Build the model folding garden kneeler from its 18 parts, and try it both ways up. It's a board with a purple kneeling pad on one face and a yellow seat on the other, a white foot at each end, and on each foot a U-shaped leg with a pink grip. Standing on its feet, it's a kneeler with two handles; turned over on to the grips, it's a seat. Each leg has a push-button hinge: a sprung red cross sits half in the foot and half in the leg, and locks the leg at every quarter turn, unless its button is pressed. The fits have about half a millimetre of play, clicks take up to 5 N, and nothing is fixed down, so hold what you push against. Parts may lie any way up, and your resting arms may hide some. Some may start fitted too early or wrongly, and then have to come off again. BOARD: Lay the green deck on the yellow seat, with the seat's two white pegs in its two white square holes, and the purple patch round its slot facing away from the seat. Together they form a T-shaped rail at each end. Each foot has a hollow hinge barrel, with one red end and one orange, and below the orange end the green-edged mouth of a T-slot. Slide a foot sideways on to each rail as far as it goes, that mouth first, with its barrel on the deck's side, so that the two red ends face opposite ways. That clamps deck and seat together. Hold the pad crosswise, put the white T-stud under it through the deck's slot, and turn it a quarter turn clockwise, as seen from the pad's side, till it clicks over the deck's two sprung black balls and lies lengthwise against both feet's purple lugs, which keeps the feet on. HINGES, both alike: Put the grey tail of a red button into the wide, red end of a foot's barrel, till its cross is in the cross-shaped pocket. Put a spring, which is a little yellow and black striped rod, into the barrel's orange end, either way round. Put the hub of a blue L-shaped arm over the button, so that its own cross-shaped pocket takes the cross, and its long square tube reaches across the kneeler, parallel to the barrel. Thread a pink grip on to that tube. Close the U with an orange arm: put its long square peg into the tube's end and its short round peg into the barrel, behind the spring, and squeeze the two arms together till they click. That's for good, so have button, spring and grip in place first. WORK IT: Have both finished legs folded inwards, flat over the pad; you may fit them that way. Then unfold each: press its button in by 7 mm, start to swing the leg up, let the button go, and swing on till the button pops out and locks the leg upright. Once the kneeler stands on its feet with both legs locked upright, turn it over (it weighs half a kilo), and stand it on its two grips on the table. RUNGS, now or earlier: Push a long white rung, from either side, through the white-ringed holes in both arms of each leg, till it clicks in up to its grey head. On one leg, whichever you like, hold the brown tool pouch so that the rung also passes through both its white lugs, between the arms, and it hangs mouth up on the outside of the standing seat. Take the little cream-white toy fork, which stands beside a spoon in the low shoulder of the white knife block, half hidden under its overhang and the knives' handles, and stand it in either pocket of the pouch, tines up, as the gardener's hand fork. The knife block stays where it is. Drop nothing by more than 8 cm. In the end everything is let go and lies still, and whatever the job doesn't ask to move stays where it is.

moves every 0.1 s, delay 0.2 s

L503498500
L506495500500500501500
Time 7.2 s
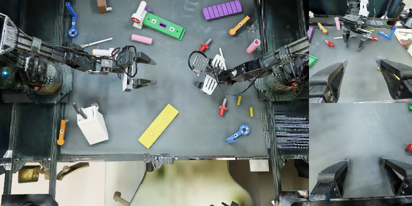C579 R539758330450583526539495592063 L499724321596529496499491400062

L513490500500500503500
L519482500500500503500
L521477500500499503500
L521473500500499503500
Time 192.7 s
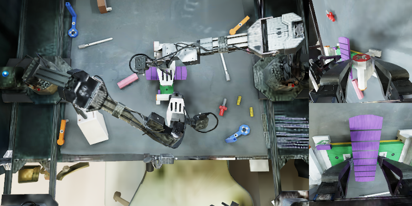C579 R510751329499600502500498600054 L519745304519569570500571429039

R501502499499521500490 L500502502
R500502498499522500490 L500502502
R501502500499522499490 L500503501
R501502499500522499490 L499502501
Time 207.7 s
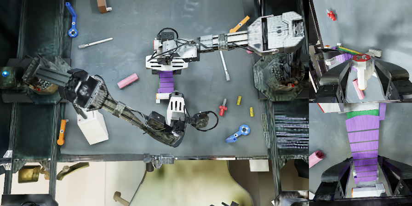C579 R508751330501600500600499499054 L519744305518569570501571430039

R500502497 L500502497
R501503497 L500502497
R501503497 L499503497
R501503497 L500502497
R500502497 L500502497
R501502497 L500502497
R501502497 L500503497
R501502497 L500502497
R501502497 L500502497
R500502497 L500502497
R500501498 L500502497
L500502497
L500503497
L500502497
L500502497
L500502497
R500501499 L499503497
R501501499 L499502497
L500502497
L500502497
L500503497
R500501500 L500502497
R500501501 L500502497
R501501502 L500502497
R500501502 L500502497
R500501502 L500502497
R500501503 L500502497
R500501503 L500502497
R500501502 L500502497
R500501502 L500503497
R500501503 L500502497
R500501502 L500502497
R500501503 L500502497
R500501503 L500503497
R500501503 L499503497
L500503497
R500501502 L500502497
R500501502 L500503497
R500500502 L500502497
R500500502 L500503497
R500500502 L500503497
R500500503 L500503497
R500500503 L500502497
R500500503 L500503497
R500500503 L500502497
R500500503 L500503497
R500500503 L500503497
R500500503 L500502497
R500500503 L500503497
R500500503 L500503497
R500500503 L500502497
R500500503 L500503497
R500500503 L500503497
R500500503 L500502497
R499500503 L500502497
R500500504 L500502497
R500500504 L500503497
R500500505 L500502497
R500500505 L500503497
R500501505 L500502497
R500500505 L500503497
R500500505 L500502497
R500500505 L499503496
R501500505 L500502497
R500500505 L500503497
R500500505 L500502497
R500500505 L500502497
R500500505 L500502497
R500500505 L500502497
R500500506 L499503496
R500500507 L500502496
R500500507 L500502497
R500500508 L500502497
R500500508 L500503497
R500500508 L500503497
R501500508 L500503497
R500500508 L500502497
R500500508 L500502497
R500500508 L500502496
R500500508 L500502497
R500500508 L500502497
R500500508 L500502497
R499500508 L500502497
R500500508 L500502497
R500500509 L500502497
R500500510 L500502497
R500500511 L500502497
R500500511 L500502497
R500500511 L500503497
R500500511 L500503497
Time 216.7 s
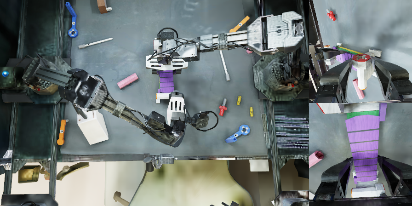C579 R508751330501600499600499499054 L519744305517569570501571430039

R500500511 L500502497
R500500511 L500502497
R500500511 L500502497
R500500511 L500503497
R500500511 L500502497
R500500511 L500502497
R500500511 L500502497
R500500510 L500502497499501501519
R500500508 L500502497499501501519
R500500505 L500502496499501500516
R500500503 L501496497
R500500502 L501496497
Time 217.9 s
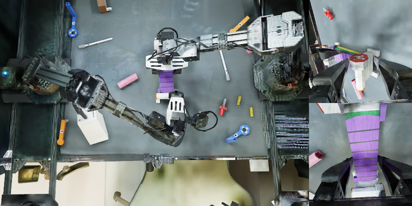C579 R508751330501600499600499500054 L518746305516570569500570429055

R500500500 L500496499
R500500501501502499514 L500492496
R500500502501502499510 L499490493
R500499501501501500509 L498487489
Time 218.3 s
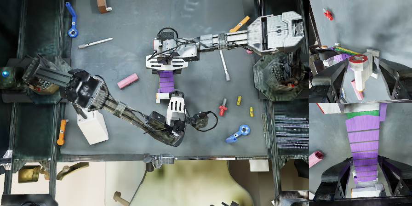C579 R508751330501600499600499499054 L519747305517570569499570429056

R497496501 L499485487
R497495501 L499485487
R498496501 L500486489
R498496500 L500487490
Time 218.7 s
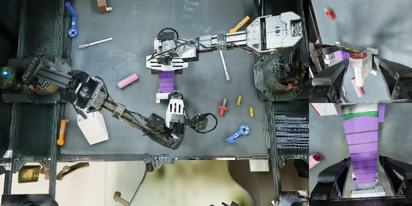C579 R509752330503600500600497498062 L518745303516569570499571430056

R498496500 L501489492
R498496500 L501489492
R498496500 L501489492
R498496500 L500489492
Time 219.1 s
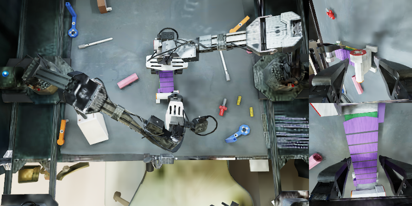C579 R509752330502600500600498498062 L517743301516569570500571430056

R498496500 L500491492
R499497500 L500492494
R499497499 L501493495
L501494496
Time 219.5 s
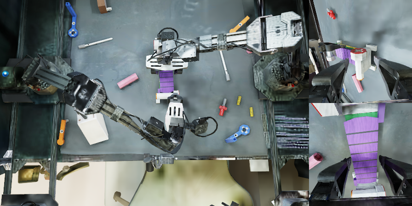C579 R509752331502600500600498498062 L517741299516569570500571430056

L501494496
L502494496
L501494496
L501495498
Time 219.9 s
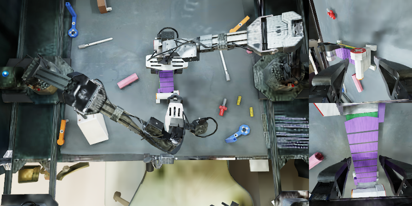C579 R508751330501600500600499498062 L517741299517570570500571430056

L501496499
L501496500
L500498500
L500497500
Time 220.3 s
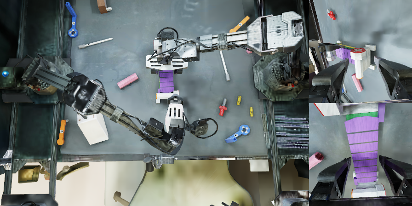C579 R508751330501600500600499498062 L517740298517570570500571429056

hold
hold
hold
hold
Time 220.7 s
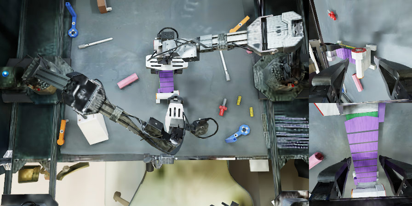C579 R508751330501600500600499498062 L517740298518570569500570429056

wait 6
R500492504
R500484508500499500500
R499475521500497501500
R499471534500496501500
R499483533500497501500
R500497525
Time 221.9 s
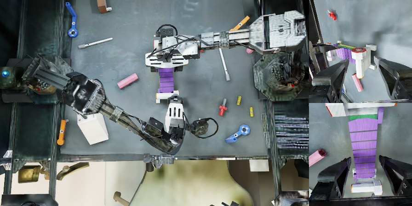C579 R508746333501600500600499503062 L517740298518570569500570429056

R499504514
R499507509
R500508509500499500500
R500509509
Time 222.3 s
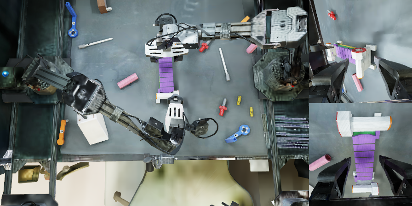C579 R508743340500600500600500505062 L517740298518570569500570429056

R502512508
R502513505
R503516504
R504515504500501497500
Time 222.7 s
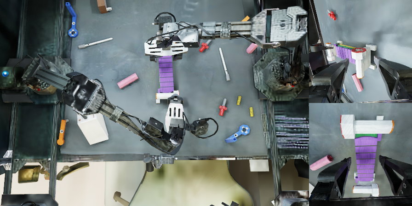C579 R507743341498600500600502506062 L517740298518570569500570429056

R506514504500501497500
R506512503500501497500
R506513503499501496500
R505511503500501497500
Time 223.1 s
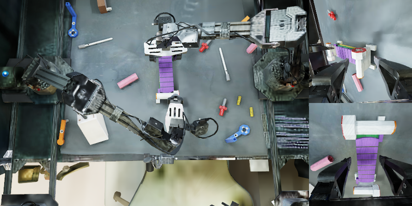C579 R506744341498600500600502506062 L517740298518570569500570429056

R505511503500501497500
R504508503
R502505503
R502503502
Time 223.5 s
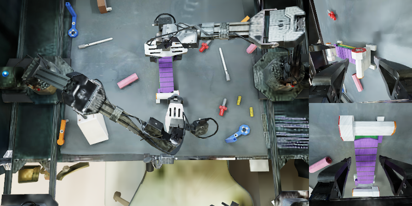C579 R507746341499600500600501506062 L517740298518570569500570429056

R501502502
hold
hold
hold
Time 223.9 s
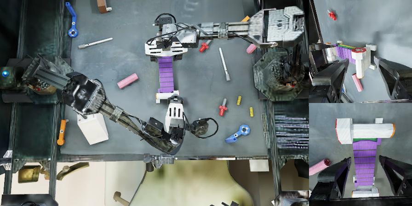C579 R508747342500600500600500505062 L517740298518570569500570429056

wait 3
R500501499
R500502500
R501504500
R501505500
R501505500
R501506500499500500500
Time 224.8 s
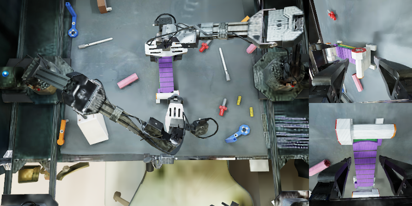C579 R507747342500600501600500505062 L517740298518570569500570429056

R501505500
R501504500
R501505500
R501506499
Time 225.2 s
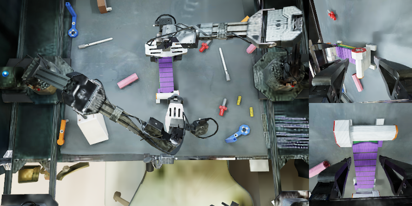C579 R507749342500600500600500504062 L517740298518570569500570429056

R501505499
R501506499
R501507498
R501506499
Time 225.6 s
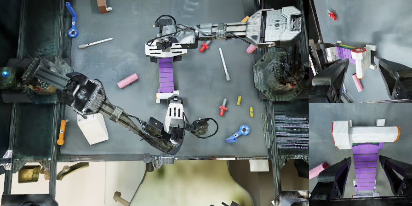C579 R507750342500600500600500504062 L517740298518570569500570429056

R501506499
R501506499
R501505499
R500504499
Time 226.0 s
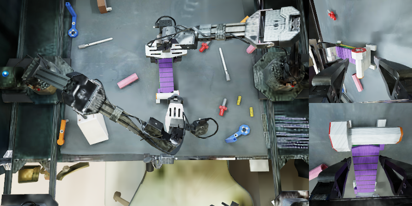C579 R508752342500600500600500504062 L517740298518570569500570429056

R501504499
R501503498
R501502499
hold
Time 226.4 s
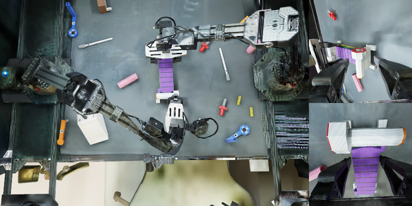C579 R507754342500600500600500504062 L517740298518570569500570429056

hold
hold
R501500499500499500460
R501500499500499500460
R501500499500500500460
